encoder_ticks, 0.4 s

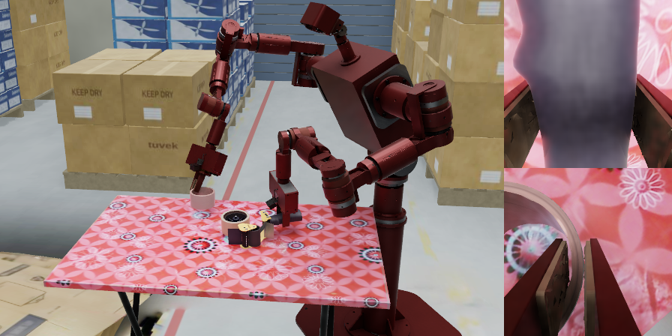R joints 36 84 -37 -78 75 37 61, 521 -177 80, 45 21 -87, 43 -90 0, 8. L joints -12 83 2 -101 -77 78 -92, 307 90 45, -9 -17 -98, -3 -98 18, 42. Camera 991 1675 845, -32 -88 -34, -94 34 0
2452,3000,1631,1160,2904,2471,2740,8,1916,2989,2074,899,1172,2941,1003,42

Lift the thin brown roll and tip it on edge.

2440,2952,1671,1173,3015,2450,2674,0,1920,2964,2076,854,1167,2948,1035,0
